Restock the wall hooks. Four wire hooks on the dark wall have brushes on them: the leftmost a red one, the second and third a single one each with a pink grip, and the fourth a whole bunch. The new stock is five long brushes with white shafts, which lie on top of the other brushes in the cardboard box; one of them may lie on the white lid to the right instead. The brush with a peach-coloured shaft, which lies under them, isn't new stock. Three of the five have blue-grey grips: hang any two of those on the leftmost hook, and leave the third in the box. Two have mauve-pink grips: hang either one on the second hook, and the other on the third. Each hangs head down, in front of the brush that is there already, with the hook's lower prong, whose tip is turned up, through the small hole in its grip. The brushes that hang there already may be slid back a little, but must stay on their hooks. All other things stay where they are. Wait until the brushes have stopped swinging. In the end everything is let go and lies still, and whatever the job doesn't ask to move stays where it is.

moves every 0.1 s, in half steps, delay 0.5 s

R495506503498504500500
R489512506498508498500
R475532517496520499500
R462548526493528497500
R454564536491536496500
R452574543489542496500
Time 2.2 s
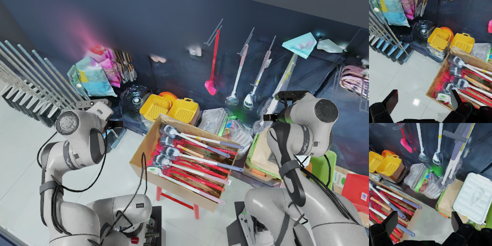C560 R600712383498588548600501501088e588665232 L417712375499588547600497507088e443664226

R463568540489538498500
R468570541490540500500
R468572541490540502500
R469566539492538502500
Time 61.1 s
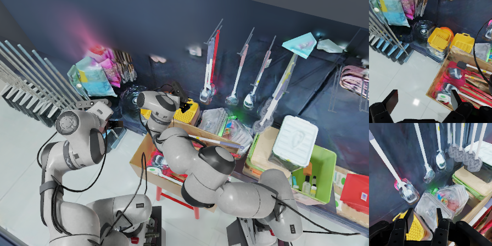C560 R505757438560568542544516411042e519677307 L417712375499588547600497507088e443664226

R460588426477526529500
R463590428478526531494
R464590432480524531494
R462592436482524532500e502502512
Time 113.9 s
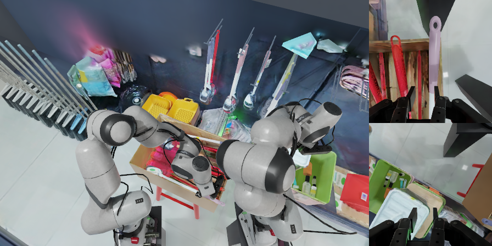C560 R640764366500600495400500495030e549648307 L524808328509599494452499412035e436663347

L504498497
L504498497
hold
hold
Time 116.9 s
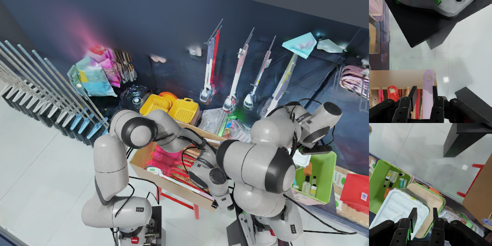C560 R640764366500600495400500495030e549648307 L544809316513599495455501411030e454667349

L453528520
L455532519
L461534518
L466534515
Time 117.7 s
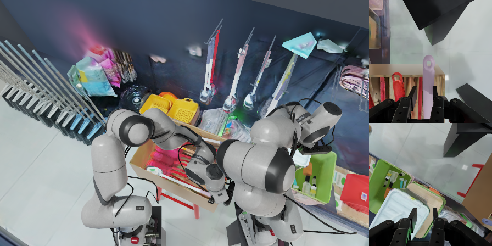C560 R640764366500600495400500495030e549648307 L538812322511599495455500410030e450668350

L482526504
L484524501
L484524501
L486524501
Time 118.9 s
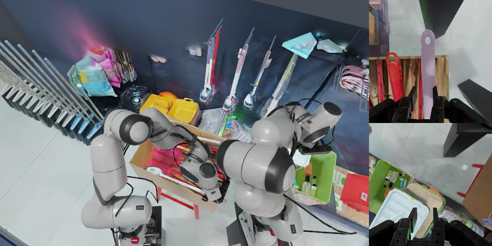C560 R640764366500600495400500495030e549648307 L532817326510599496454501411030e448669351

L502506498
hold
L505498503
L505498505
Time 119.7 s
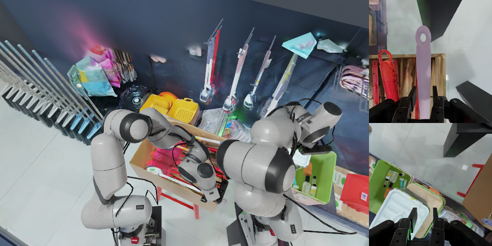C560 R640764366500600495400500495030e549648307 L531819324511599494455499411030e447672354

hold
hold
L502498500500502502470
L502498500500500502470
L500498502500500502472
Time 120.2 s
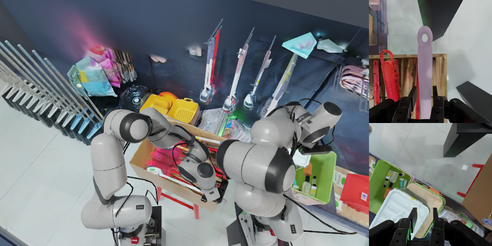C560 R640764366500600495400500495030e549648307 L531819325512599494455500411030e447672354

L498498500500500502480
L498498500500500502480
L498498500500500502480
hold
hold
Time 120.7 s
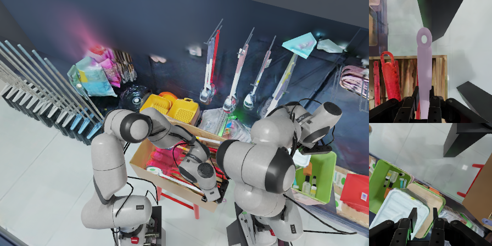C560 R640764366500600495400500495030e549648307 L532819325512599494454500411020e447672354

L495490505504498497490
L494480509505498495490
L489458518513492485490
L487438525521486475490
L480428531528480470490
L474424534534478468490
L473428536536474468490
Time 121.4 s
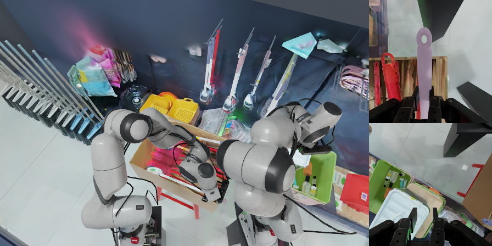C560 R640764366500600495400500495030e549648307 L532818325512599494455500411020e447671353

L475432538537472470490
L476440544539468474490
L479444547539468474490
L484446550539466474490
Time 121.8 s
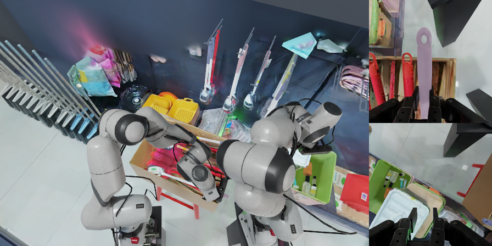C560 R640764366500600495400500495030e549648307 L534812329523597505462514409020e444666349

L488446551539466474490
L490446553540466475490
L495446554540466475490
L497446556540466475490
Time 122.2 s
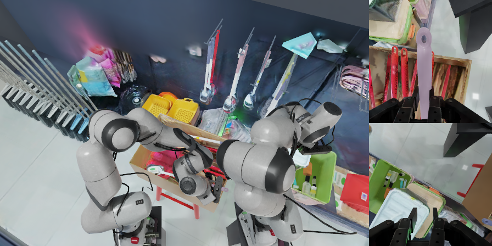C560 R640764366500600495400500495030e549648307 L533802334535590527479535409020e440657341

L499446555540466475490
L503446553540464477490e561482459
L504444550541462479490e570488465
L504446548539464482490
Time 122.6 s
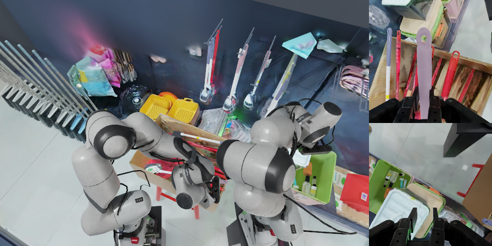C560 R640764366500600495400500495030e549648307 L532795341537578550500554416020e440652335

L507446552537464482490
L508458547529470484490
L508470539520476488490
L504486528511486492490
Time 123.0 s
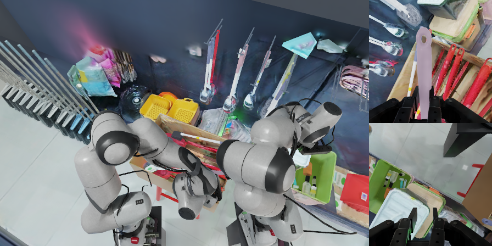C560 R640764366500600495400500495030e549648307 L531788349533562571520569430020e446650331

L502498518503490495490
L498506513500494498490
L498508509498494498490
L497508507
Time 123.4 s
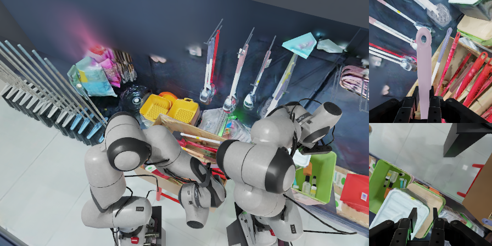C560 R640764366500600495400500495030e549648307 L532781355524545586536578449020e455651328

L499508506
L499508504
L500508502
L500506500
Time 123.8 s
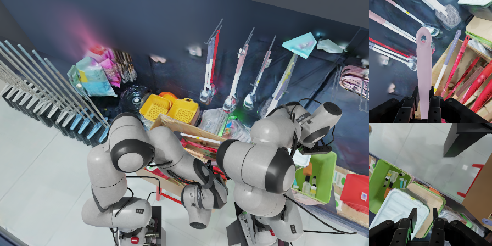C560 R640764366500600495400500495030e549648307 L532779357522541589539579454020e458651328

hold
hold
hold
hold
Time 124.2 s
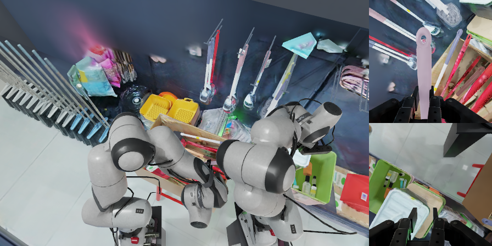C560 R640764366500600495400500495030e549648307 L532779358521541589541579454020e458652329

hold
hold
hold
hold
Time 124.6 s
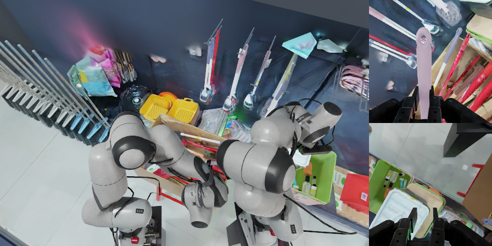C560 R640764366500600495400500495030e549648307 L532780358520542588541578453020e458652330

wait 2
L505488503504500501490
L509478504509500502490
L521450512519498502490
L530428516527498505490
L541400528537498503490
L548380537545498501490
L552368553548500496490
L552366563548502494490
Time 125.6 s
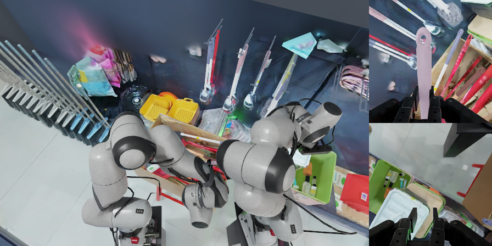C560 R640764366500600495400500495030e549648307 L532778358520540589541579455020e459652330

L554368577543506489490
L557372588541512483490
L557382601534516479490
L557390607529518474490
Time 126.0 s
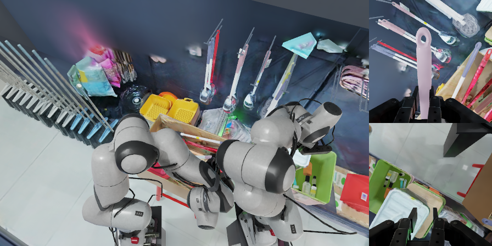C560 R640764366500600495400500495030e549648307 L539765362519523596542586471020e462652326

L551414602519518472490
L546436595508518472490
L544454587500518471490
L546466585494520471490
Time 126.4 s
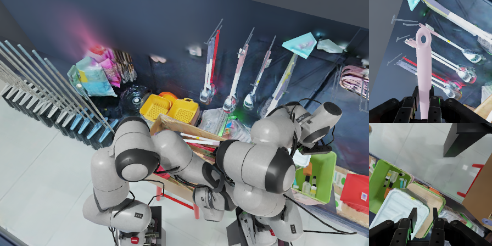C560 R640764366500600495400500495030e549648307 L549743374523497597549586491020e462649322

L548474584489520467490
L542484577488518472490
L545494581481518469490
L550504584475520466490
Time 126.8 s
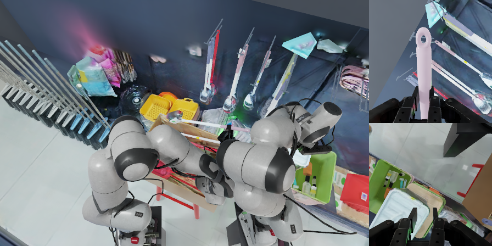C560 R640764366500600495400500495030e549648307 L555731387528485595560580495020e460649322

L538514566478516474490
L536520568474514473490
L541526569467514470490e491526545
L545530570460514465490e489528547
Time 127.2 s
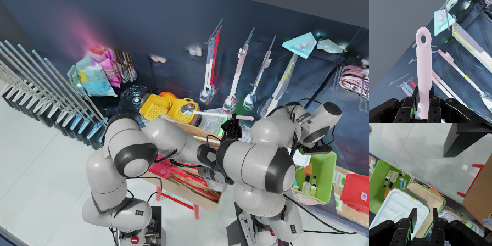C560 R640764366500600495400500495030e549648307 L562725397532482593571569488020e458649324

L545528572458512464490
L543528569456510462490
L536532564456508466490
L525532552464506473490
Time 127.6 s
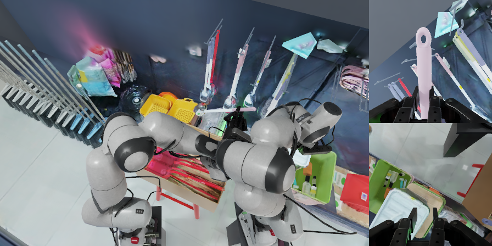C560 R640764366500600495400500495030e549648307 L568723406536486592579557477020e456651328

L517532545465504477490
L514530538465502479490e486522533
L511528534467502478490e488520529
L508524531472502481490
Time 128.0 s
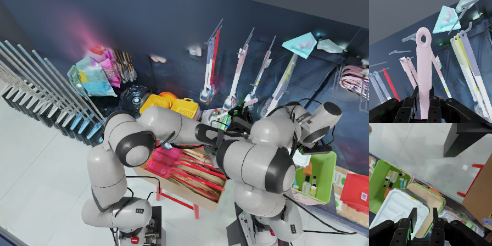C560 R640764366500600495400500495030e549648307 L575724413540496592586537464020e456653332

L506522529472500483490
L502524530470500484490
L502524530470500484490
L500522531472500483490
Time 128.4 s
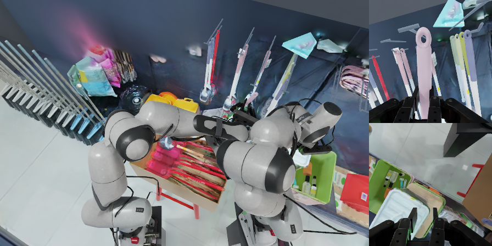C560 R640764366500600495400500495030e549648307 L580726418542505591588521458020e455656337

L498522529474500485490
L495524524480500490490
L491524518484500493490
L491522514487500495490
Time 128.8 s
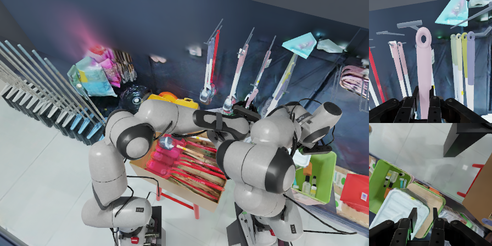C560 R640764366500600495400500495030e549648307 L582726420543510590589512456020e454657338

L490522512489500496490
L491520514489500496490
L491516514491500496490
L492512512493500497490
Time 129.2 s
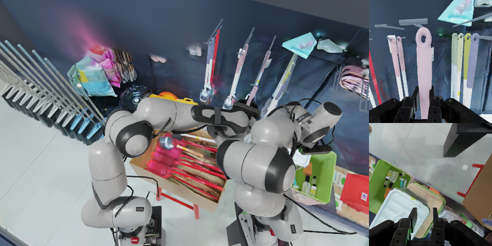C560 R640764366500600495400500495030e549648307 L583726422543515589589505456020e453658340

L497506505
hold
L503498495
L503496495
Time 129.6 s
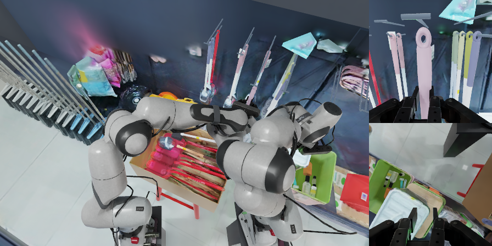C560 R640764366500600495400500495030e549648307 L582728423544517588589502455020e453659341

L502496498
hold
hold
hold
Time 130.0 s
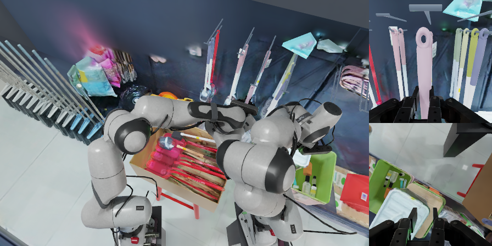C560 R640764366500600495400500495030e549648307 L581729424544519588590500456020e451660342

L503496504
L506496507
L508496511
L509496514
L509500513
L506504511
L506508507
L505508505
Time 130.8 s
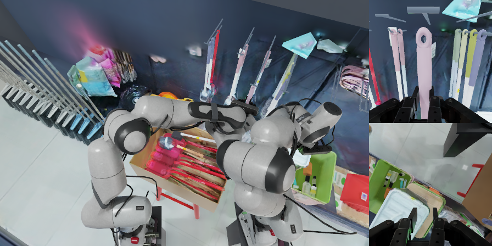C560 R640764366500600495400500495030e549648307 L582728424544519588589499455020e452660342

L505508505
L505508505
L505506505
L505504503
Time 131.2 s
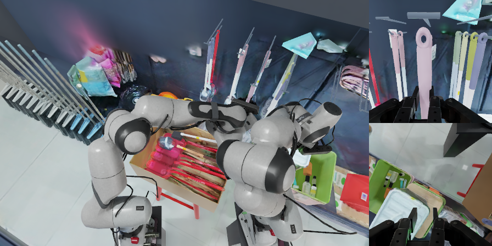C560 R640764366500600495400500495030e549648307 L582727425544518588590499456020e452660342

L502502502
hold
hold
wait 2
L500498502
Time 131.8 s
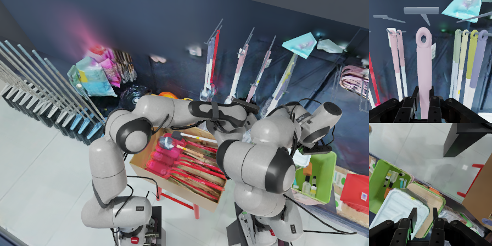C560 R640764366500600495400500495030e549648307 L583728426544519588590500455020e452661343

L503498504
L504500507
L506502509
L506504509
L508504509
L508506509
L506506511
L506504507
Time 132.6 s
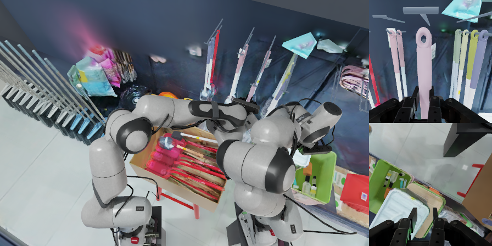C560 R640764366500600495400500495030e549648307 L583728426544519588590500456020e453661343

L505502505
L505500503
hold
hold
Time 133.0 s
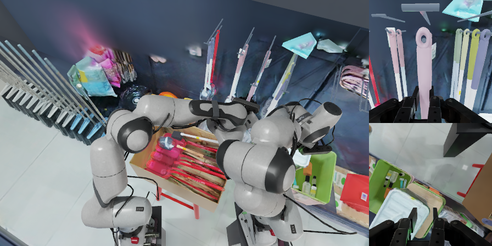C560 R640764366500600495400500495030e549648307 L583729427543519588590500456020e453662344

hold
hold
hold
hold
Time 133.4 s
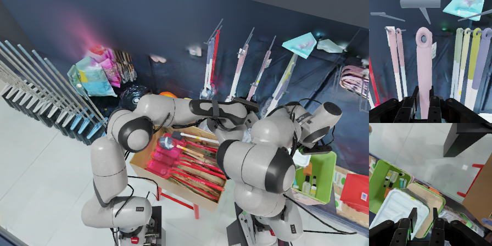C560 R640764366500600495400500495030e549648307 L584729428543519588590500456020e453663344

hold
hold
hold
L500500502
L501502504
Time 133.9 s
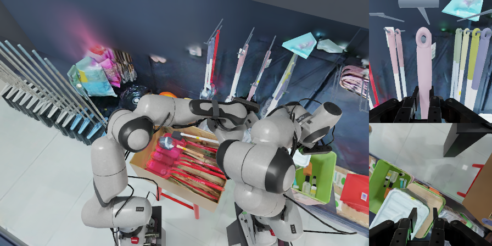C560 R640764366500600495400500495030e549648307 L584729428544519588589501455020e453663345

L504508511
L509512516
L513514524
L516514529
L520512539
L524512546
L523510544
L520510539
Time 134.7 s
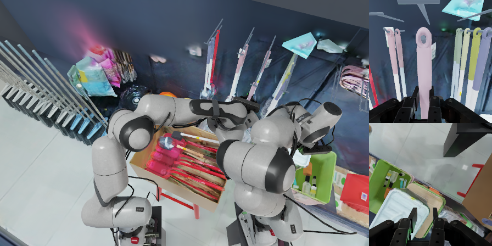C560 R640764366500600495400500495030e549648307 L585730430544518588589501455020e454664346

L513508526
L509504514
L506502507
L503500504
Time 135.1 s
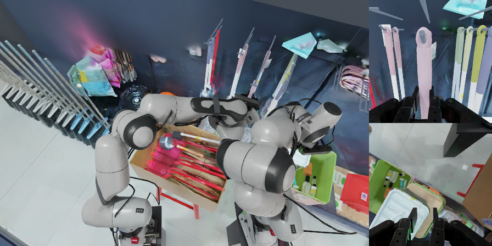C560 R640764366500600495400500495030e549648307 L587731435544518588589500455020e456668348

L500500502500500502529
L500500502500500502529
L500500502500500502529
L500502500500500500521
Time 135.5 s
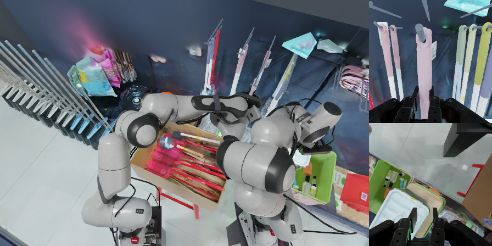C560 R640764366500600495400500495030e549648307 L589732438544518588589500455020e457671351

L500504498498500500511
L500504498
L494504491
L491504484
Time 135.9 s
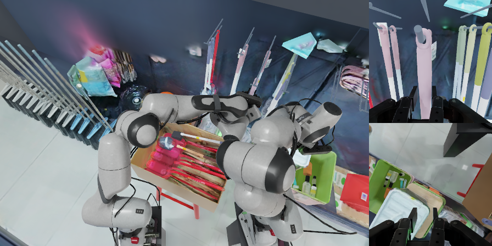C560 R640764366500600495400500495030e549648307 L589732439544518588589501455032e457672351

L478504464e491466477
L466504442e485452464
L449504421
L430498408
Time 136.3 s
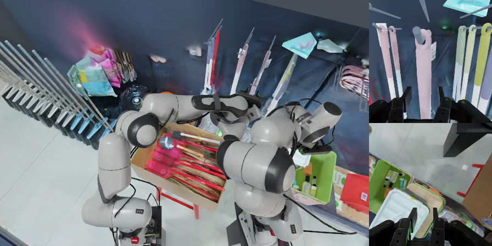C560 R640764366500600495400500495030e549648307 L589732439544518588589501455048e457671350

L419494414502494500500
L407494415504492499500
L402498418504490499500
L402500422502490500500
L414498438502490500500
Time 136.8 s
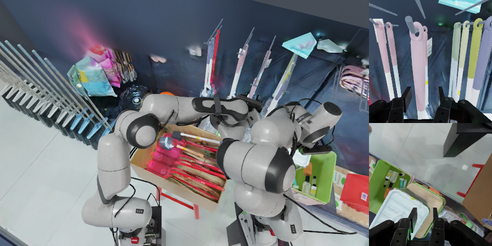C560 R640764366500600495400500495030e549648307 L589734432546520586588501453048e457669349

L422496447504490499500
L427496454504490499500
L432496457504490497500
L437496462504490497500
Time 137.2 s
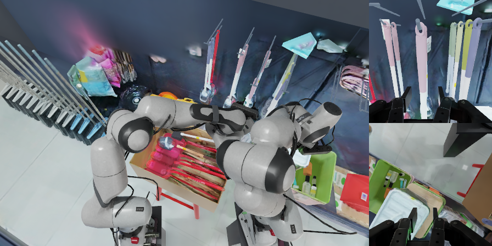C560 R640764366500600495400500495030e549648307 L583735422547520586588501452048e453661343

L442494467504490497500
L447494472504492499500
L450494474504492499500
L452494475504492499500
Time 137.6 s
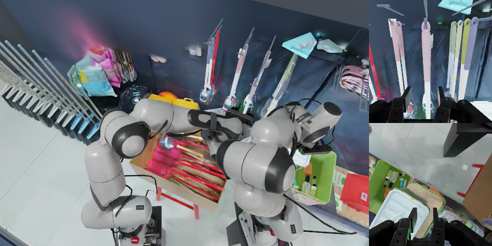C560 R640764366500600495400500495030e549648307 L576736414547520586588501452048e450655337

L452494473504490497500
L454492477504490497500
L457492480504490497500
L462490485504492497500
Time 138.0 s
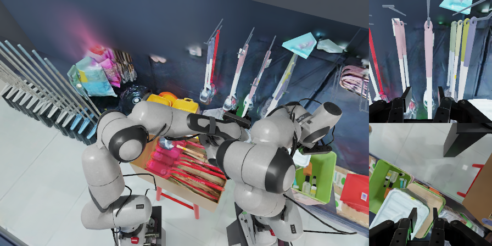C560 R640764366500600495400500495030e549648307 L573736411547520586588501452048e450653334

L463490489504492497500
L465492491502492498500
L465492491502492498500
L472492492504492499500
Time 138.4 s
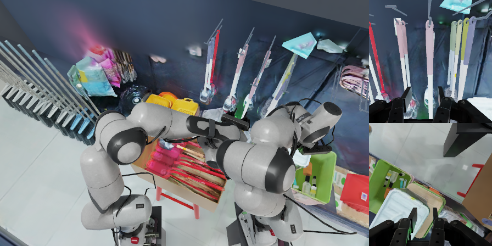C560 R640764366500600495400500495030e549648307 L572737409547520586588501452048e449652332

L480492492
L491494494
L497496496
hold
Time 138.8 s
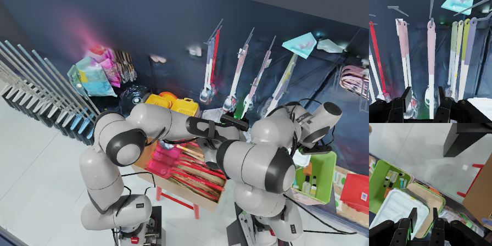C560 R640764366500600495400500495030e549648307 L570737409546520587588500453048e449650331

L503502504
L505504505
L505504503
L505504503
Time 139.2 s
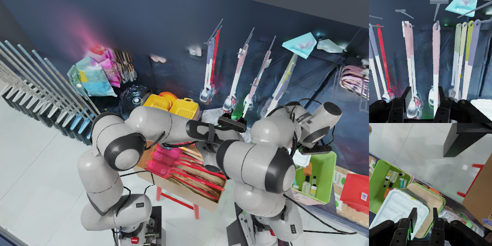C560 R640764366500600495400500495030e549648307 L567736407543518588590501456048e449648327

L505504503
L505504503
L505504503
L505504503
L505502503
L505502503
L505500503
L505500503
hold
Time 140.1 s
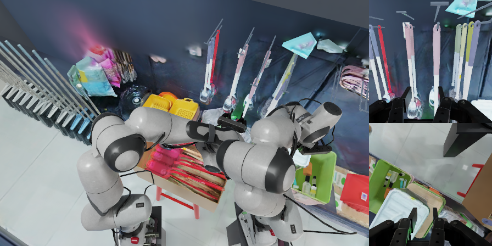C560 R640764366500600495400500495030e549648307 L566735407543518588590501456048e449648327

hold
hold
hold
hold
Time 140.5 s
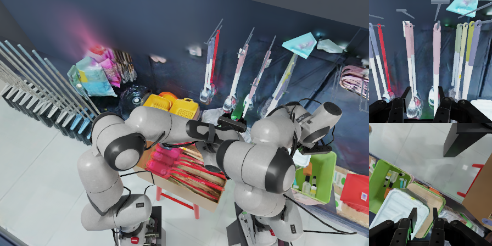C560 R640764366500600495400500495030e549648307 L567736408543518588590500456048e449649328

hold
hold
hold
hold
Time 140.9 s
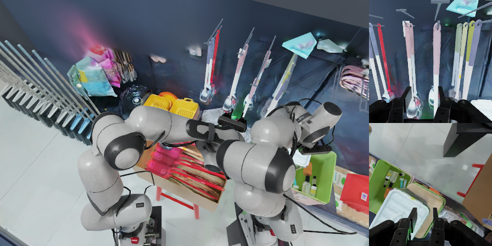C560 R640764366500600495400500495030e549648307 L567736408543518588590501456048e449649328

hold
hold
hold
hold
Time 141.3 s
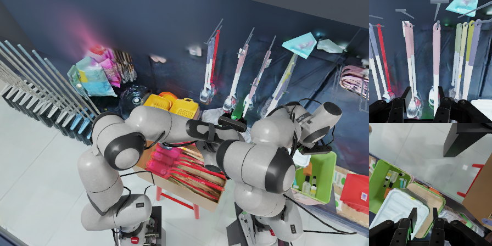C560 R640764366500600495400500495030e549648307 L567736408543518588590501456048e449649328

hold
hold
